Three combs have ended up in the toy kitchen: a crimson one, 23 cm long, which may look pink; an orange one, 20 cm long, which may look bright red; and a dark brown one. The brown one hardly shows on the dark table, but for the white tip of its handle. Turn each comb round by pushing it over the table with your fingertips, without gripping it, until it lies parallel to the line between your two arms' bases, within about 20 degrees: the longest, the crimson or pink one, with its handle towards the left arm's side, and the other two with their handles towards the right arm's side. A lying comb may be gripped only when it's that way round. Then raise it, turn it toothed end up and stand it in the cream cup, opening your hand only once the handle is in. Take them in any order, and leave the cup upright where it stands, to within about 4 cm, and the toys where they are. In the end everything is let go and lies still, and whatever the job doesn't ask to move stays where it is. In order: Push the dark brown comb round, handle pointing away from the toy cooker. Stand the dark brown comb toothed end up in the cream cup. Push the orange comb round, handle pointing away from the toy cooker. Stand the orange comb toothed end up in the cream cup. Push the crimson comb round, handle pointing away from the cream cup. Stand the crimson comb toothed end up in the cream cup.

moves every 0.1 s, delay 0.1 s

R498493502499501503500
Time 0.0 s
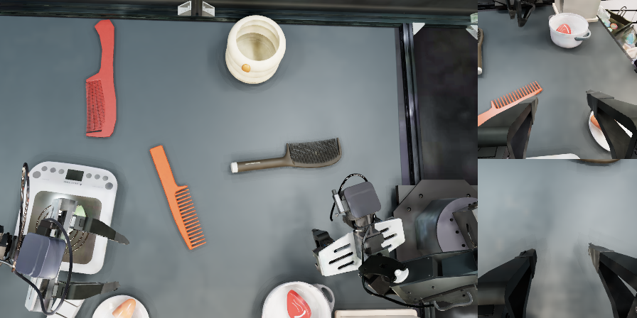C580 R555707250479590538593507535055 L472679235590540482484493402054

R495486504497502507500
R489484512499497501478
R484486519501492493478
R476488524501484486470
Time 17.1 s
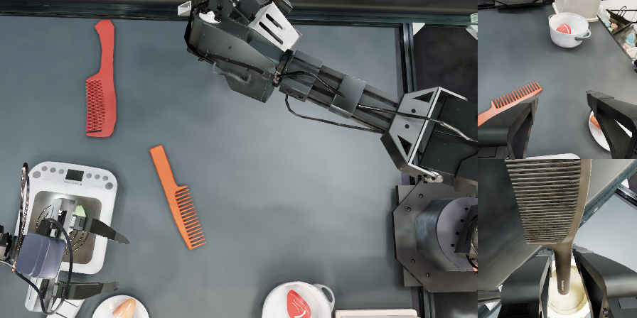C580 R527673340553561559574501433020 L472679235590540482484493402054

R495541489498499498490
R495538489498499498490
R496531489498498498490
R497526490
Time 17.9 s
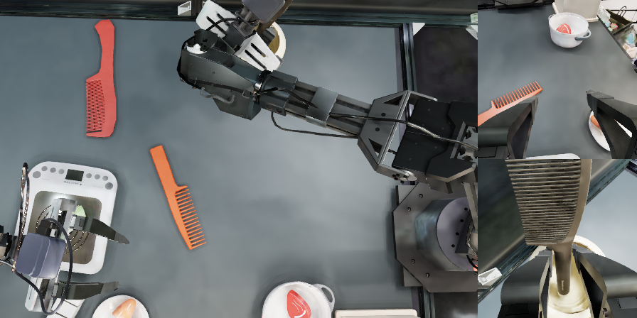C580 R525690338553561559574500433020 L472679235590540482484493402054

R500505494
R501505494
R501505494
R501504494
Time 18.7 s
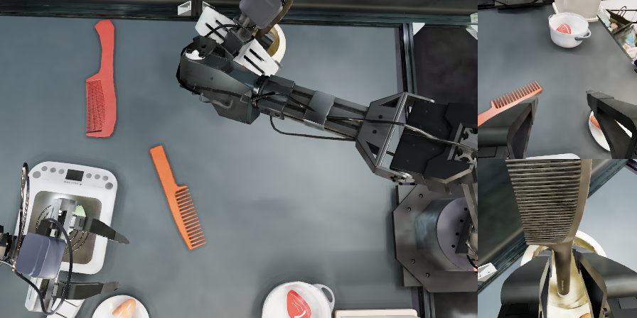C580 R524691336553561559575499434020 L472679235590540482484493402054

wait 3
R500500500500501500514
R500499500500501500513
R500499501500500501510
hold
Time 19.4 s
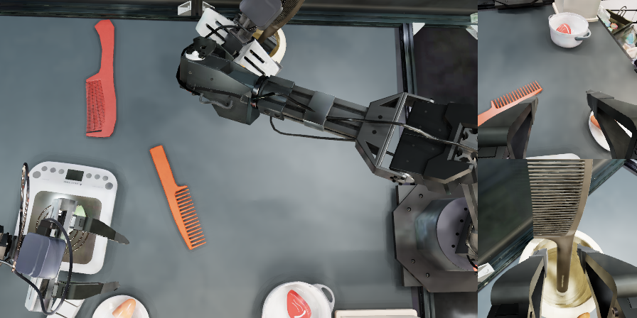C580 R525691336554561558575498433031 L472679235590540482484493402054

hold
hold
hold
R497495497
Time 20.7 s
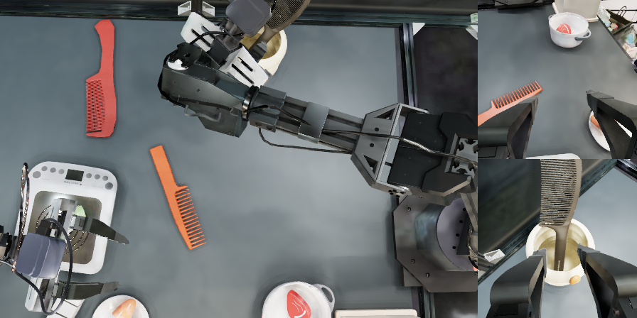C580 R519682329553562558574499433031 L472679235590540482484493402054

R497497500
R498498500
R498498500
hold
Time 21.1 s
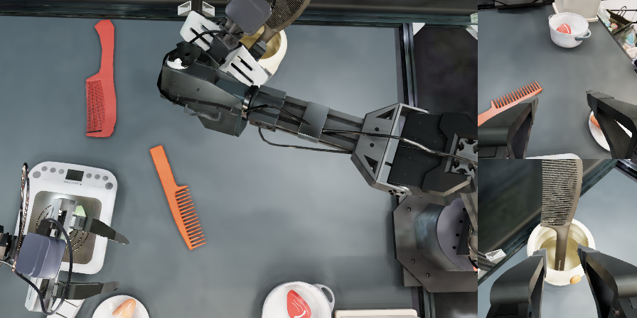C580 R519682330553562558574499433031 L472679235590540482484493402054

hold
hold
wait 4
R495499495500499500495 L496496502501499500500
R491497490500497501495 L492492504502498500500
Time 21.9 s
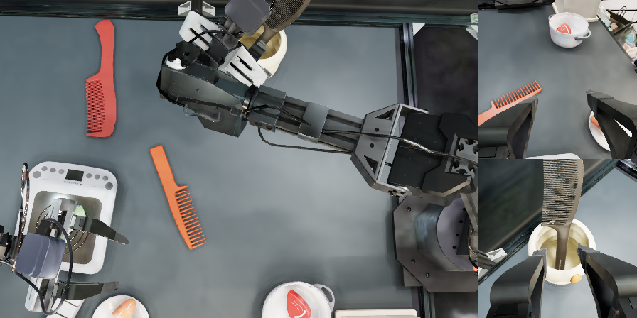C580 R518681329553562558575499434029 L472679235590540483484493401054

R479501478496493504485 L487485508503496503500
R471504469491489508487 L482483509505495506500
R461509458484485513485 L477477512505494510500
R454510450480483517491 L476470512504493513500
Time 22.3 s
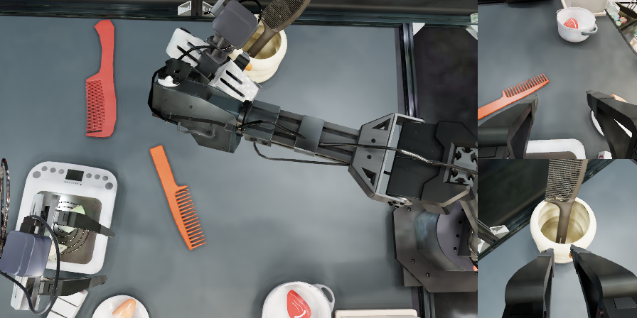C580 R511684321544568558581498441013 L467676238588546489490496401054

R451512447477483519491 L474469514501493517500
R450514445475483520500 L474469513497493519500
R449516444475485521500 L477473510495494519500
R449515444475487521500 L481476510495495517500
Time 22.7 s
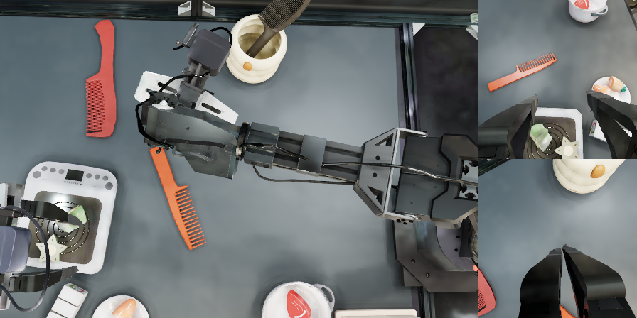C580 R494691302518589542591501460000 L458667242577563496498496400054

R450514446476488521500 L487481509497497512500
R451517447477490520500 L491485508498498508500
R458520455481493516500 L496489504499499503500
R465524462484494511500 L499492503
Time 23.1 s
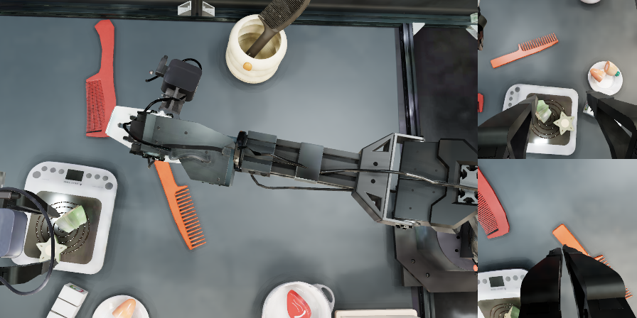C580 R476697282489598514595514472000 L452662244566575496502492400054

R477522474490496506500 L501493502
R486518485494498502500 L502494502
R493510493 L503494502
R496504497 L503494502
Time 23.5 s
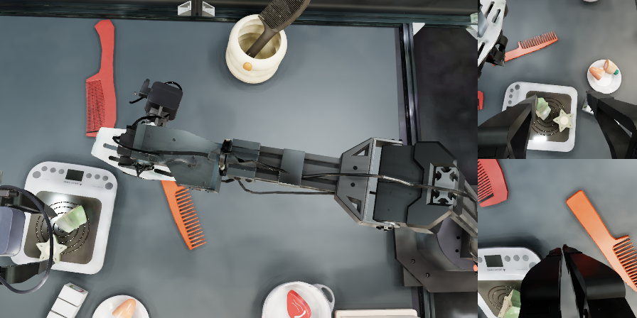C580 R470703275485599505595515474000 L452662244567574495502492400054

R497500498 L502496502
R498499498 L501498502
hold
R499500498
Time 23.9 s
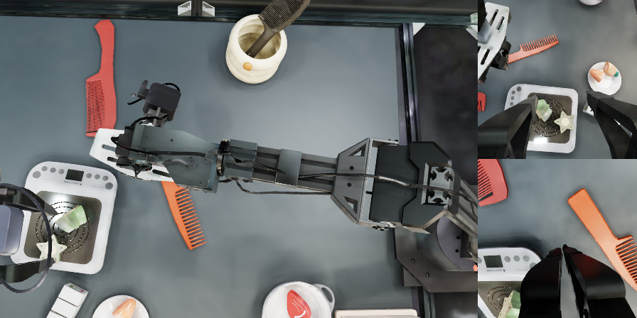C580 R470703275485599505595515474000 L453661245567574496502492400054

R499500498
hold
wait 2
R502506501
R504512501
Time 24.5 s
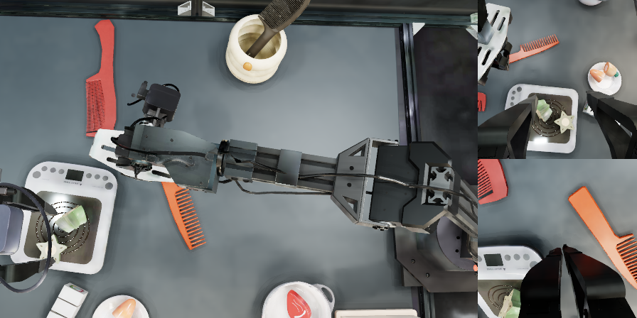C580 R469704275484599504595516474000 L453660245567574496502492400054

R506519501
R508524501
R507523502
R506521502
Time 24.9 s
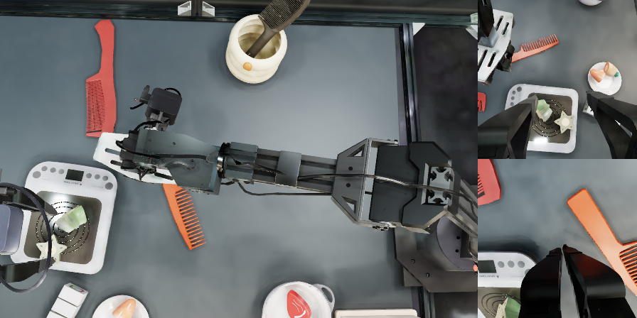C580 R470709274483598504595517475000 L453660245567574496502492400054

R505517503
R505516503
R505514503
R506514503
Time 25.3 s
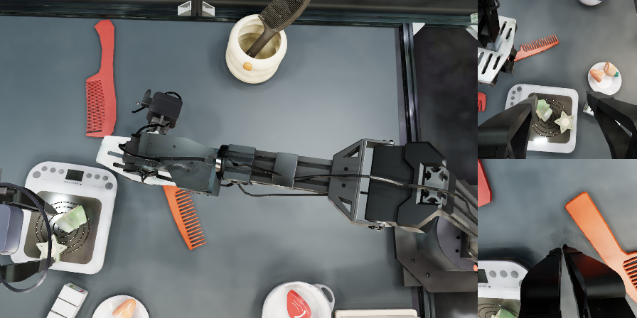C580 R470713274483598504595517475000 L453661245567574496502492400054

R506511503
R505508503
R505506503
R505506503
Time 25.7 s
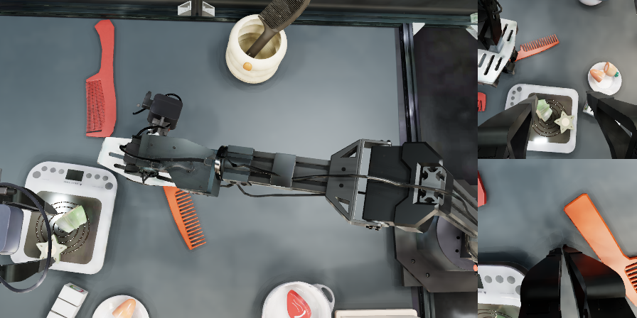C580 R470715274483598504595517475000 L453661245567574496502492400054

R505505503
R505505503
R505505503
R505505504
R504504503
R503503502
R504504502
R504505502
R504504502
R504505502
R503504502
R503504502
R504505502
R505505502
R504504502
R504504503
R504505502
R504505503
R504505502
R504504502
R505505503
R504505502
R504504503
R504504503
R504499503
R505494503
R514495508
R523496513
R528496518
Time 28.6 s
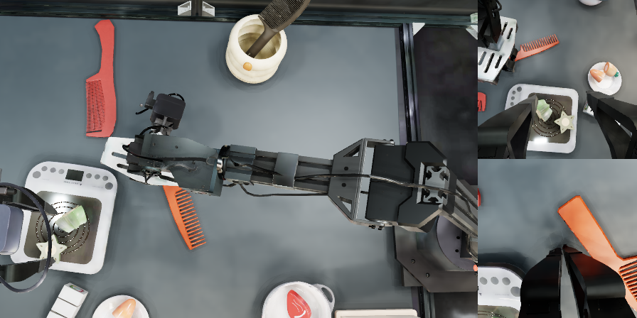C580 R473715275484599504596516475000 L453660245567574496502492400054

R532497519
R534498516
R534497514
R535498511
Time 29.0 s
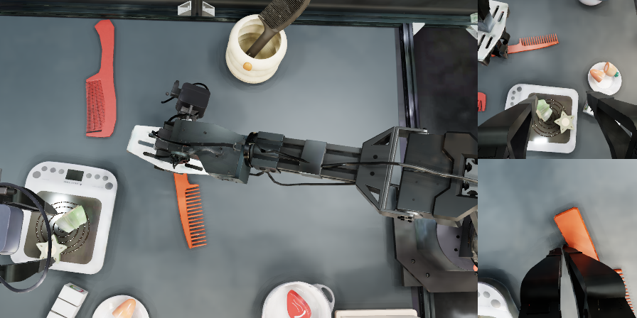C580 R484714280484599504595516475000 L453660245567574496502492400054

R536499509
R537499505
R537500503
R536501499
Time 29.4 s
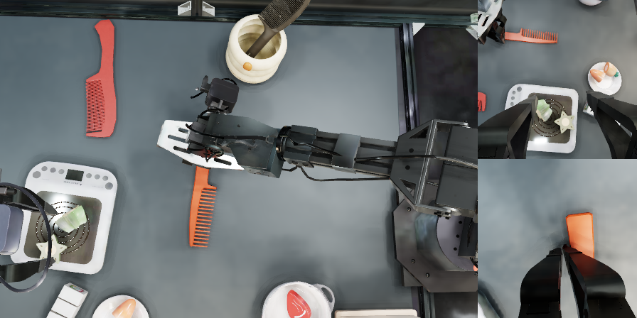C580 R496714281484599504595516475000 L453660245567574496502492400054

R536502497
R536501494
R536502492
R536503488
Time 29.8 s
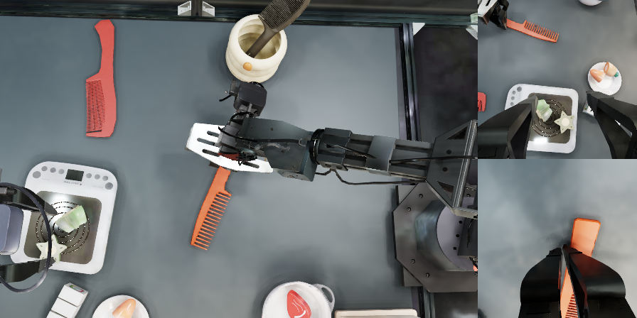C580 R507714280483599504595517475000 L453660245567574496502492400054

R534503486
R534504484
R533504480
R530505476
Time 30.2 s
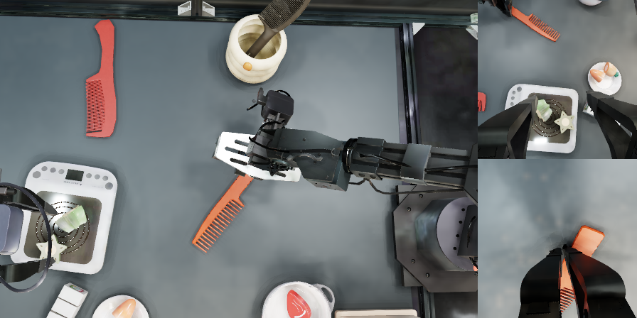C580 R518714276483598505595518474000 L453660245567574496502492400054

R529506473
R527505471
R527506469499500497500
R526507467499499497500
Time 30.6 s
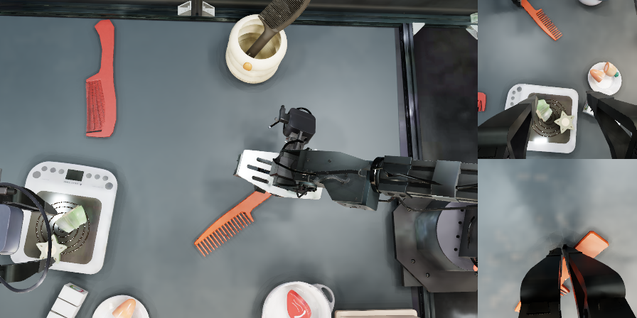C580 R526714267482598505595518473000 L453660245567574496502492400054

R524507466500499497500
R521507465500499497500
R521508463499498496500
R518508466499499497500
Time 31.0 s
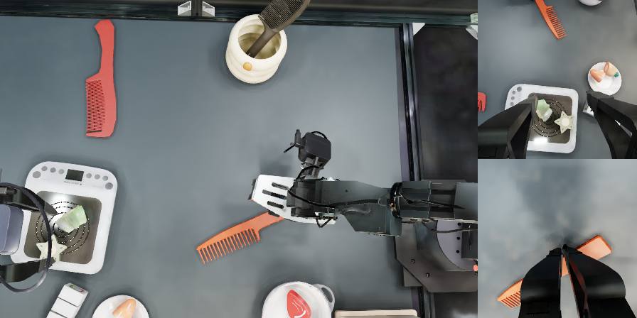C580 R530714258482598505595519473000 L453660245567574496502492400054

R517509468500499496500
R514508474500499496500
R512508480500498496500
R510501490499499497500
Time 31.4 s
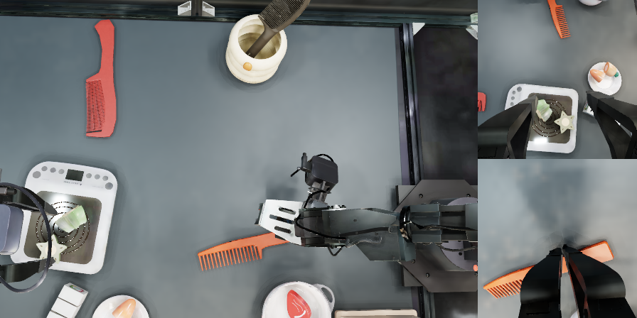C580 R533714249482598504595519474000 L453660245567574496502492400054

R510496496499500496500
R505488502500501499514
R499481507500502503508
R488473519502497505527
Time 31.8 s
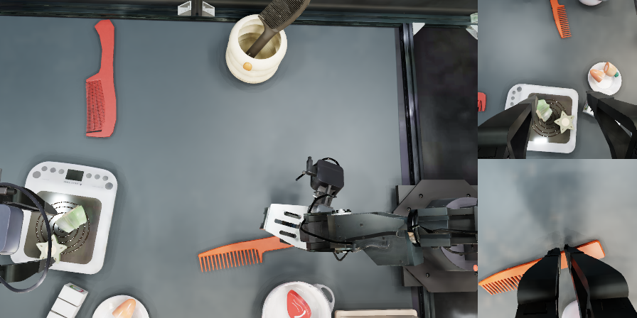C580 R534711248482598504595518474009 L453660245567574496502492400054

R479469529504492504521
R470468532506477499537
R465469530507463494525
R469477518506455490515
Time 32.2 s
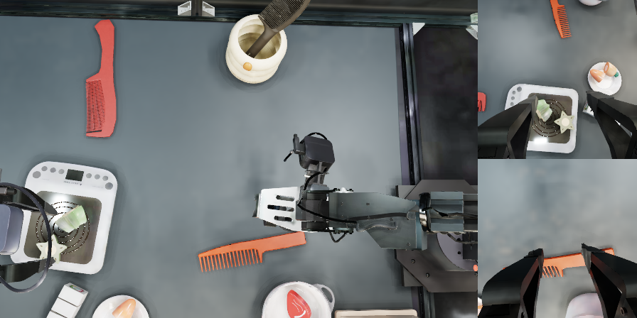C580 R527700257481598506598519503051 L453660245567574496502492400054

R473484509504454487500
R479491498502453486500
R482494492500453486500
R485498483497452486500
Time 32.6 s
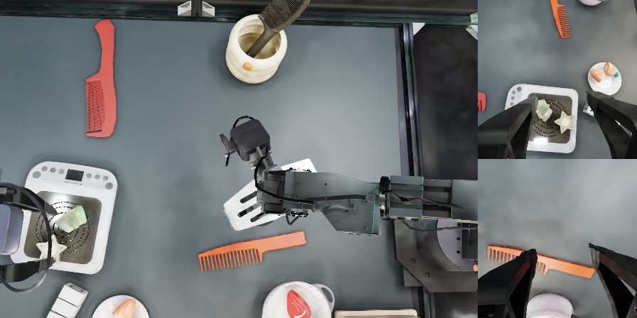C580 R521696258495600503580502560054 L453660245567574496502492400054

R487501476496452486500
R491506469494453485500
R493508465493454485500
R497513464493460486500
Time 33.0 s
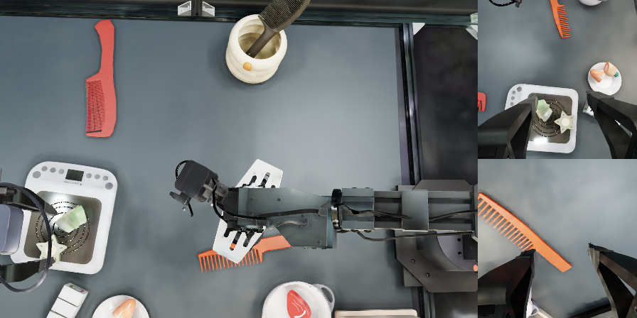C580 R520698249514599500531496595054 L453660245567574496502492400054

R498515465494467487500
R499515473496480490500
R499514481498490494500
R498508490499496497500
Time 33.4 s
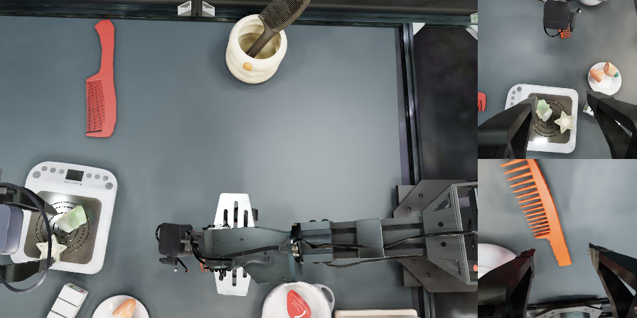C580 R522703241526596501503498600054 L453660245567574496502492400054

R497503495
R496500496
R496499496
R496499496
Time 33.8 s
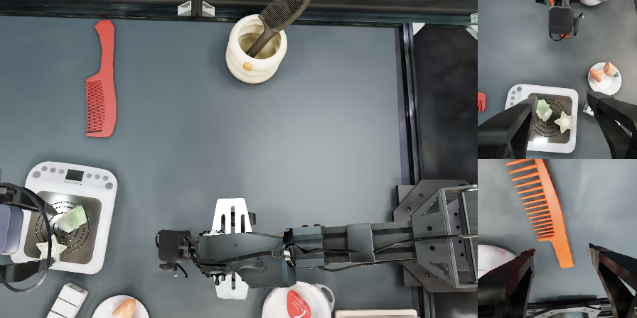C580 R522704240528596501500499600054 L453660245567574496502492400054

R497499497
R498500498
hold
hold
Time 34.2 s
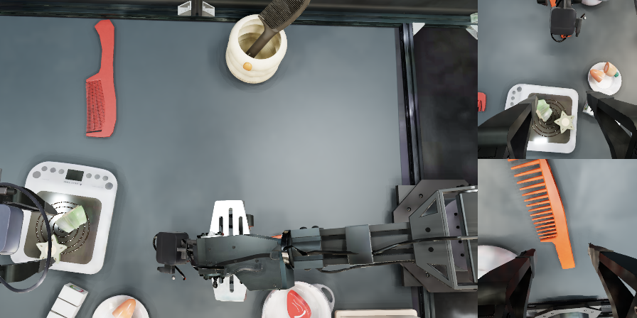C580 R521704239528596501500499600054 L453660245567574496502492400054

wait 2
R502504499500497501500
R505508497500495501500
R511514494500490500500
R516517492501485499500
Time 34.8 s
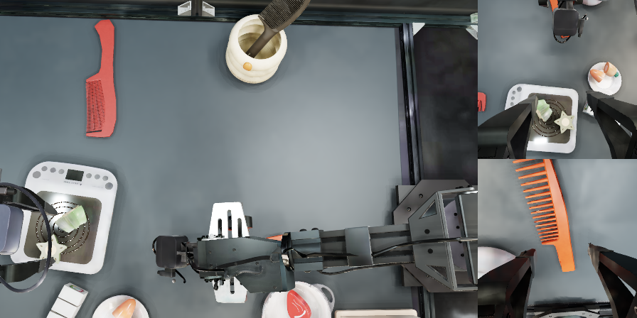C580 R522706238527596502494500600054 L453660245567574496502492400054

R513520495501490499500
R508522498501495499500
R506520501
R505517503
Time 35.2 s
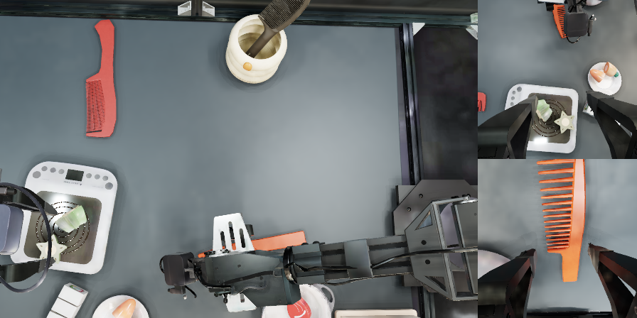C580 R523713236526596505485499599054 L453660245567574496502492400054

R505511503
R506506503
R506504503
R506503503
